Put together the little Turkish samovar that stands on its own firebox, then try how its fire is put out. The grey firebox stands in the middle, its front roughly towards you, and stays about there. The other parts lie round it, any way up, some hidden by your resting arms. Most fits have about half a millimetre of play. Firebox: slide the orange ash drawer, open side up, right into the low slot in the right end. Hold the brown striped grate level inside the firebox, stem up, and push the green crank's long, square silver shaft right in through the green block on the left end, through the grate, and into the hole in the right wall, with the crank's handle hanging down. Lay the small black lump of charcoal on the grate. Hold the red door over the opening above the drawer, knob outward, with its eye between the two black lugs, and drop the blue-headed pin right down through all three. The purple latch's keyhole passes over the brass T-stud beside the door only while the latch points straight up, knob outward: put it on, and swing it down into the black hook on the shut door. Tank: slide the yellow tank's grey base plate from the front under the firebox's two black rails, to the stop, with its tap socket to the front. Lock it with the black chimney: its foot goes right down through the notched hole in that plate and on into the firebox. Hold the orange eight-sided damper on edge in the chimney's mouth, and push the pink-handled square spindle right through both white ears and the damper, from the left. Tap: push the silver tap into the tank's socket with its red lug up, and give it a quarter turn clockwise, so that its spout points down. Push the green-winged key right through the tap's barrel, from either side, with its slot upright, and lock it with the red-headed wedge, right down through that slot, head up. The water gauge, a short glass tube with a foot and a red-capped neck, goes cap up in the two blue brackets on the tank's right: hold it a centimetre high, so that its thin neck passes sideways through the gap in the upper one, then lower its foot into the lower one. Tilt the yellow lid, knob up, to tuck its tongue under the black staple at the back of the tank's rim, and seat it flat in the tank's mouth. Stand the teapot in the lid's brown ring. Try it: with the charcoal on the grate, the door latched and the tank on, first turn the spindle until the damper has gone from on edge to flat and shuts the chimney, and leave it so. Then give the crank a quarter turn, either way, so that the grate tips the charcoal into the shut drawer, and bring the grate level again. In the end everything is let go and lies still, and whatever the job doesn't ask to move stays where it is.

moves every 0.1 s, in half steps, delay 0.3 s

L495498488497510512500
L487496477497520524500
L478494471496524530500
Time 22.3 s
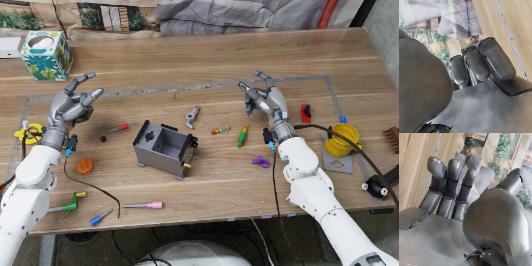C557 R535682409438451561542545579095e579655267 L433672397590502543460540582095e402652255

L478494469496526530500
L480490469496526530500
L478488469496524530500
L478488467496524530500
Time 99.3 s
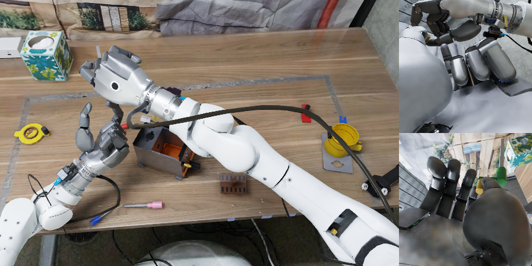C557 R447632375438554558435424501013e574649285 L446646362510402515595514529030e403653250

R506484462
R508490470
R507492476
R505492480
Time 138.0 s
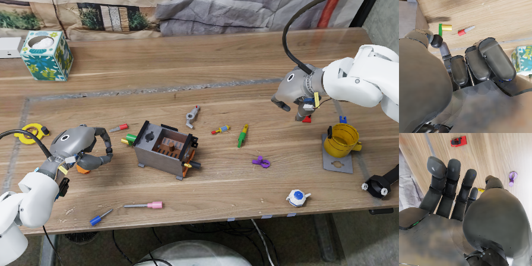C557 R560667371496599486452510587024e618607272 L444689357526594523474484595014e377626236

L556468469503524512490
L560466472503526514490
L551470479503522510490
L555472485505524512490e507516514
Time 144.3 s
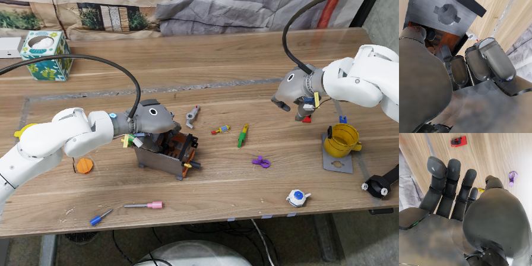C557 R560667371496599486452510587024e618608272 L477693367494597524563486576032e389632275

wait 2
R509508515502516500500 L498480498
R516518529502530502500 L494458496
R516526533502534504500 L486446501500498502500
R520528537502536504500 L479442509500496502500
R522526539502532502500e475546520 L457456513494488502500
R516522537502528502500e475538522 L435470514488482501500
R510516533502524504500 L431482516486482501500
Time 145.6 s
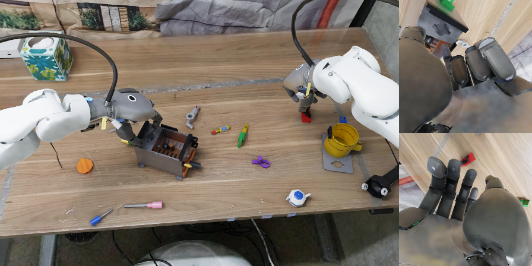C557 R569675385490599493492506600024e611620279 L463682365491599508554498584032e383625272

R518518539502526502500e480504533 L428478503484480499500
R520516539502524500500 L430480506486482501500
R518518537502524502500 L432480502486482499500
R520520539504526502500 L430478496482480497500
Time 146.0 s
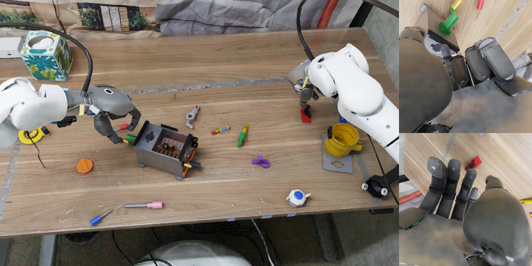C557 R574679392488599497510505599024e606623284 L449679365490599494543510590032e379620271

R518518535502524502500 L432480498484482499500
R516520533502524502500e472500534 L434480496486482497500
R518520537502528502500e470496538 L435476490484480495500
R518516533502524500500 L436480492484482497500
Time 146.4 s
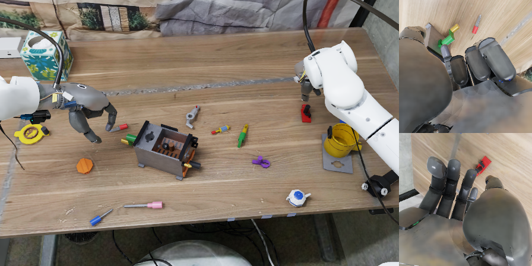C557 R578683399487599500527503596024e600625290 L437676363493598480533521592032e376615268

R514516531502522500500 L439480486484484495500e495494488
R516520531504526500500 L437474482483482491500e495494484
R512520525502524502500 L443478486487484491500
R509522521502524502500 L443478484485484491500
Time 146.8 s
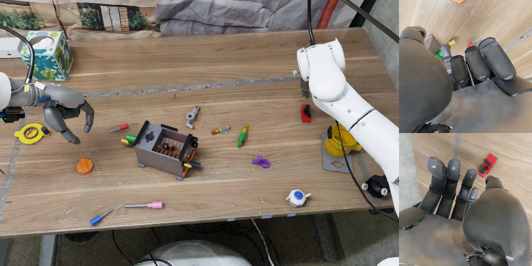C557 R582687405487599504543502590024e594626296 L425672359500595468524531592032e374611266

R513520523504526500500 L445476477483484489500
R509518519502524502500e464490532 L445478481487484491500
R507522514502528502500e456488535 L468490492494492496500e501506492
R515520517504532498500 L488498501e504516498
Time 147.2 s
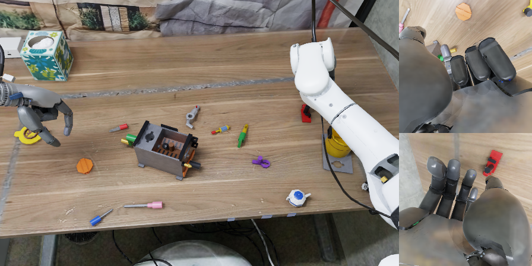C557 R584691409487599508557501582024e587627301 L416668355510590458518540590032e373610263

R505516512504520500500 L502498504
R500514504502510500500 L500498504
R504514500502506500500
R504516500
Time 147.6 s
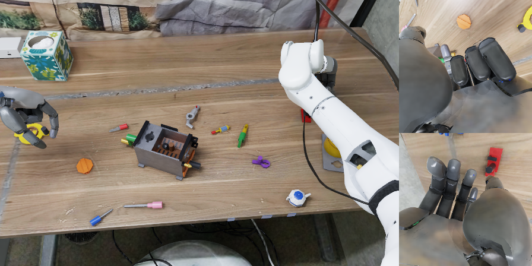C557 R586696411488599511571501570024e578626306 L411666353514588455515543589032e373609262

R504516498500504500500
R504516496
R502514498500504500500 Le504514500
R502514500502506500500 Le504514500
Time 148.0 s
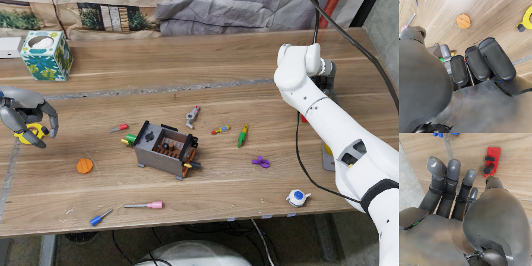C557 R587699411488598513574500567024e574627307 L411666353514588455515543589032e373610262

R502512500
R500506500e502494504
Re506492504
R508492502
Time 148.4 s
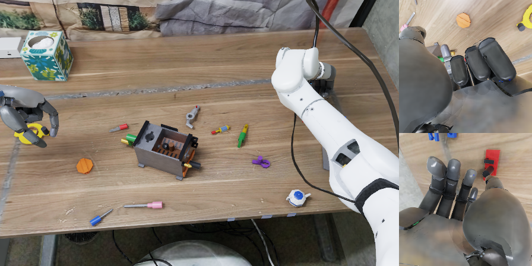C557 R587702411489598513576500565024e572627308 L411666353515588455515543589032e373611262

R506490506
R504494504
R502496502
hold
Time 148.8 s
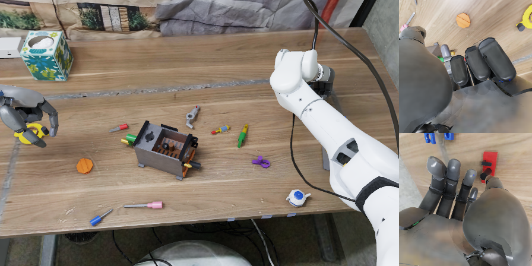C557 R587703411488598513576500565024e572627308 L411666353515588455514543589032e373611262

hold
hold
hold
hold
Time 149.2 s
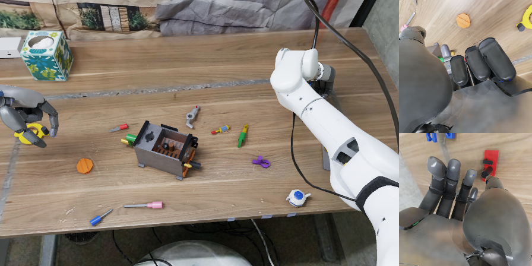C557 R587702411489598513576500565024e572627308 L411666353515588455514543589032e373611262

R502516498
R504528494
R505536488
R501534490
R499528492
R496524494
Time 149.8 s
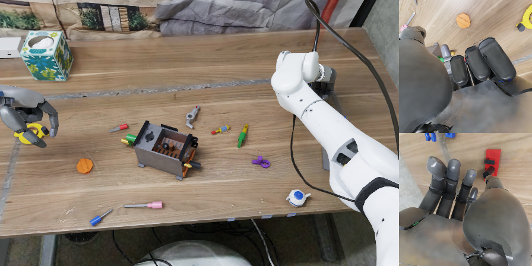C557 R589705411489598514576499565024e572627308 L411666353515588455514543589032e373611262

R496522494
R498522494
R499520492498498500500
R499520492
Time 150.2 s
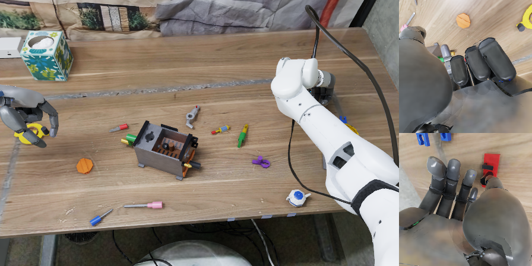C557 R589709410489598514576499565024e570629308 L411666353515588455514543589032e373611262

R496514496498498500474
R496510496498500500474
R494506498498500500491
R494506498498500500491
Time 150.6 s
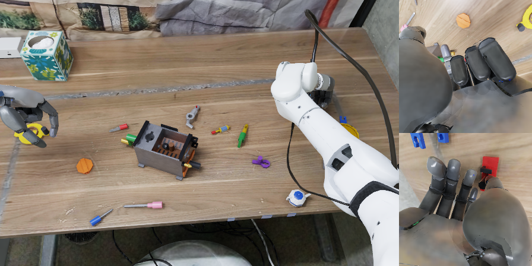C557 R589711410489598514576499565018e570629307 L411666353515588455514543589032e373611262

R494506496500498500491
R494506496
R498506496
R500506496
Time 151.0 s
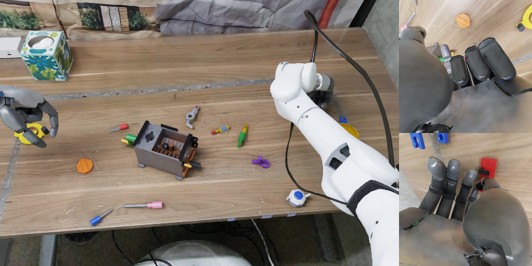C557 R589711410490598514576499565012e569629307 L411666353515588455514543589032e373611262

R500504496
R500504496
R500504496
R500504496
R500504496
R500504496
R500504496
R500504496
R500504496
R500504496
R500488496 L524518503502492496495
R502474496 L546536509503484490495
R504460502 L558548502503484488500
R503452510500494504491 L558552500505480488500
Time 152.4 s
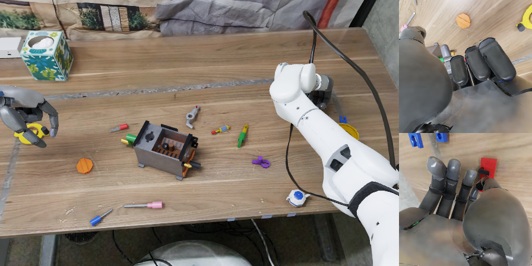C557 R588711409489599513575499566012e571630307 L412667354517589457512542590032e373612261

R499450510499488508491 L558554496505478490500e509540458
R503450512501488508491 L551550491502480492500e512544461
R500450504501482510491 L553548487505478490500
R493450492497474514491 L549552485508472493500
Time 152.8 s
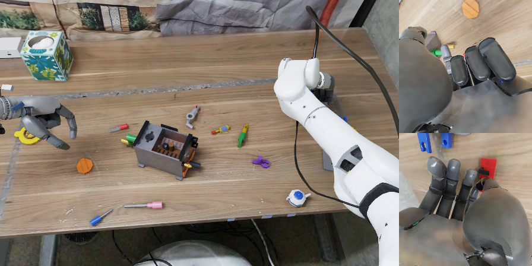C557 R588707407486599510574504567012e576629306 L422675356528588462503538592030e374615256

R498456494499478510491 L537544480504480496500
R495452490503476508491 L534544470504480498500
R479450479503470510491 L530548472510470499500
R476444466503464508491e577468453 L529556448508468501500e517528421
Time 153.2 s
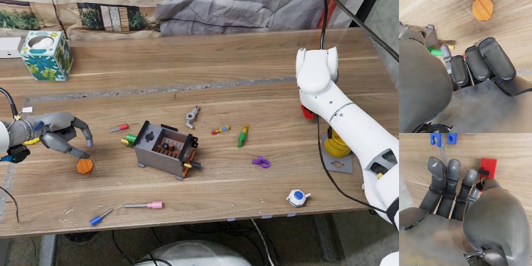C557 R587699406476597504562512578012e589626300 L431687354539588472487535593030e376623245

R476442462506464506491e573460450 L522554435508468504500
R476442462506462500491 L512540431509468509500
R472448460506462500491 L507536422509470511500
R483462477506476500491 L507522446506484504500
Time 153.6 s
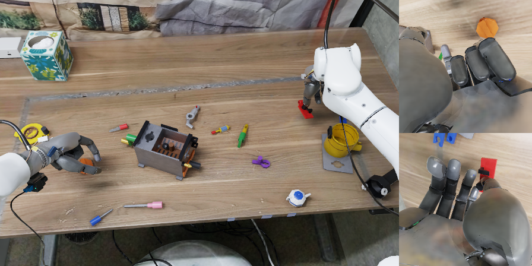C557 R581691398468595498541516590012e601622292 L434696348541591489465526590030e378627233

R487466479508480499491 L504514444504486506500
R478462473508474497491 L486508441509480515500
R478466475506476496491 L496510438505484510500
R481468477506476496491 L496508434505486510500
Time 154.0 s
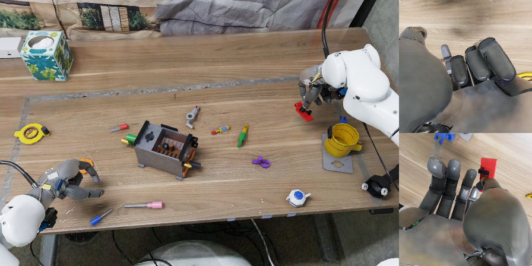C557 R576685391468594494523514596012e609616284 L433701337535594502449518584030e382629219

R480466475506474496491 L486498433509484515500
R481466477506476494491 L492502431505486512500
R480464475506472492491 L501520446503490508500
R472462468506466492491 L504536462503492508500
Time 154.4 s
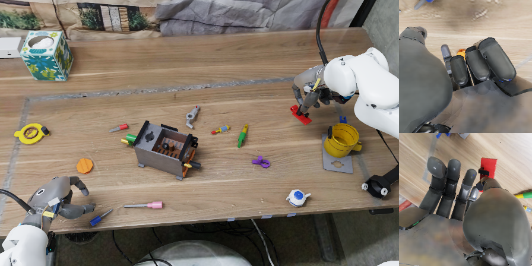C557 R571680385471595490505512599012e614612279 L429701325524596512437505578030e384628210

R472460468509464491491e516478475 L505530476500494504500
R478464473509466489491e511486479 L507514488
R485474483504478492491 L502498504
R489476489504480494491 L502496504
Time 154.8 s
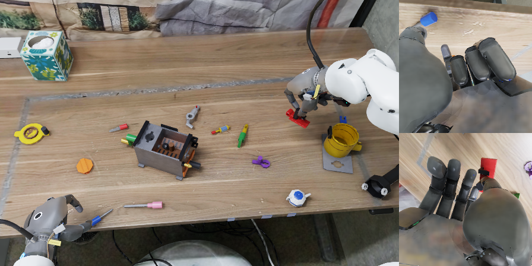C557 R566675378478597487484509598012e617607275 L428706317517597515432500573030e387628204

R489476489504480492491 L502498504
R489476491504480492491e500502494 L502498504
R490478497504486494491e498512496
R490482499504488496491
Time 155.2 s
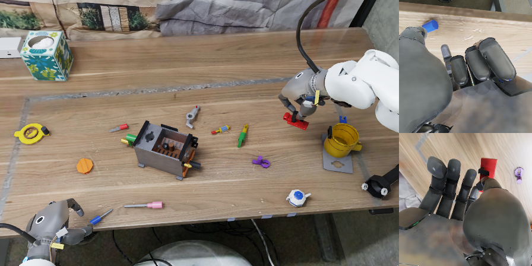C557 R563672373485598485469510595012e619605272 L428706317517597515432500573030e388628203

R492484498504486494491
R490482497504484494491
R492478499504484494491e496518500
R492478499504486494491e494524500
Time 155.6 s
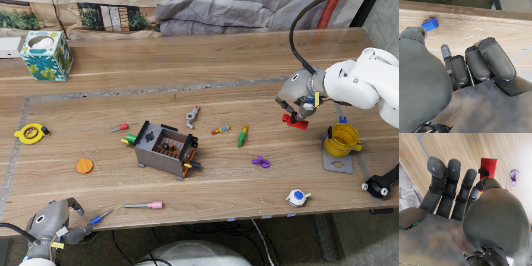C557 R561670371491598485460511591012e619606272 L428706317517597516432500573030e388629204

R494486504504494498491
R498490506
R498492506
R498492506
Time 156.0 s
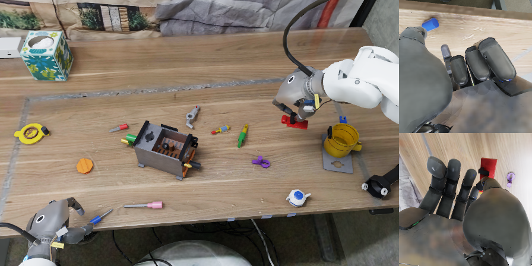C557 R560668370495599485453511587012e618608272 L428706317517597516432500573030e388629204

R498492506
R498492506
R498492506
R498494504
R498496504
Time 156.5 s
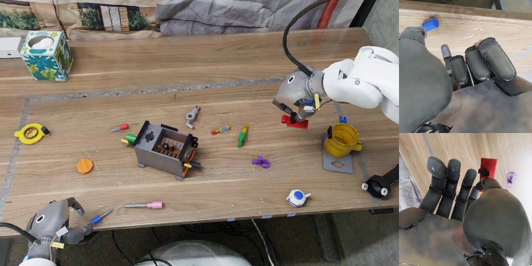C557 R560668370496599485453511587012e618608272 L428706317517597516432500573030e388629204

hold
hold
hold
hold
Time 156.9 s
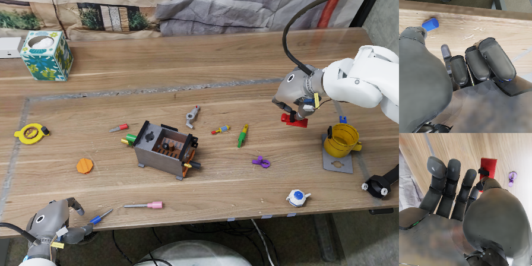C557 R560667371496599486453510587012e618608272 L428706317517597516432500573030e388629204

L504516502500502500500
L508528504
L506530504500504502500
L506524504
L504520504
L504516504
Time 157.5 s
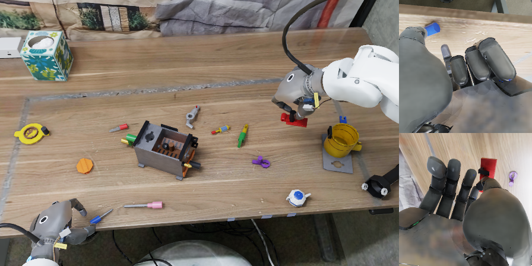C557 R560667371496599486453510587012e618608272 L430710318517597516433500574030e389630205

L504514504
L504514504500502500500
L502514502
L502512502
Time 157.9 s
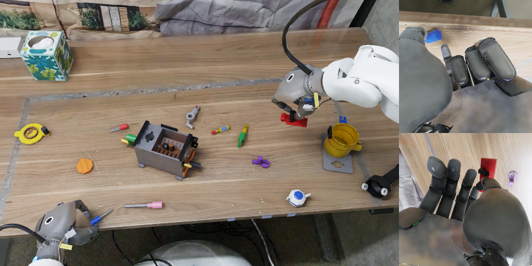C557 R560667371496599486453510587012e618608272 L430713319517597515434500575030e389632206

L502506502500500500471
L500502502500500500471
L498500502500500500492
L500500500500500500492
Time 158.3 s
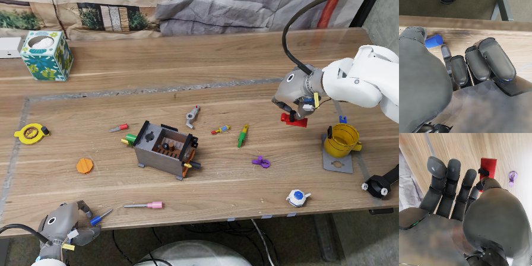C557 R560667371496599486453510587012e618608272 L431716319517597515434500575012e390633207

L500498500500500500492
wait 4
R492506498495500516491 L500478500
R484510495490500531491 L500456500
R490516493490502535491 L513442517496510496492
R493520492490502533491e495536484 L526442530491518491492
R499516492493502520491e489546489 L516456529496512496492
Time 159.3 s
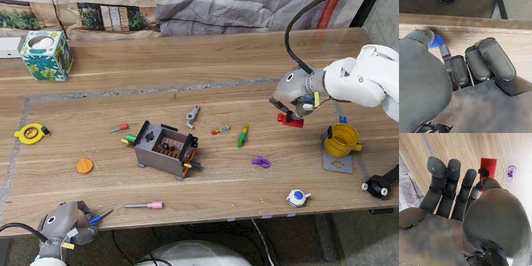C557 R556668370484597483451507587012e618609271 L431712319517597515434500575012e388632208

R490514493491504521491 L516456539496514494492
R482512493490504527491 L525460542489522489492
R488514495493504524491 L517452549494520494492
R487518491493504524491e489534489 L509448553494520496492
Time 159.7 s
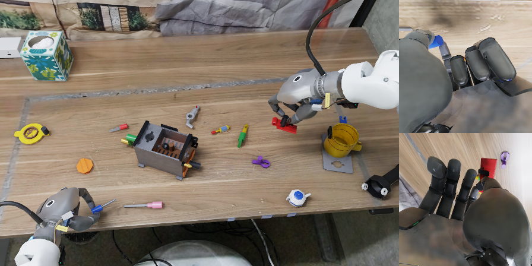C557 R555670369467592478451503587012e617614269 L436705322525597505442511581012e383628213

R481518489490506529491e487542489 L513448549487524491492
R485516491491506523491 L501454548494518496492
R487518491491506523491 L491450552494518496492
R477516489490508529491 L495450546486524493492
